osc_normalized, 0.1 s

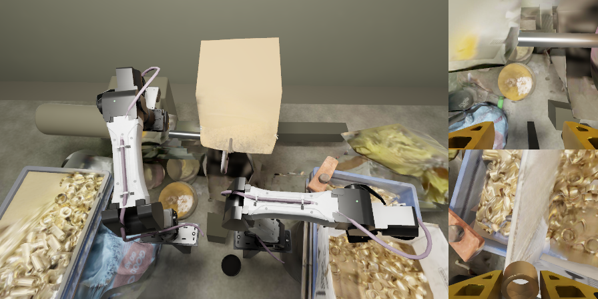R 28 -392 812, 24 -50 -83, -97 -15 -19, 23. L 277 216 850, 45 0 -89, 3 -100 2, 44. Camera -144 -15 1463, 49 1 -87, 6 -100 3

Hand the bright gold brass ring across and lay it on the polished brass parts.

[0.082, 0.022, 0.010, -0.038, -0.042, 0.068, 0.75, -0.002, -0.025, 0.003, -0.063, -0.002, 0.022, 0.09]
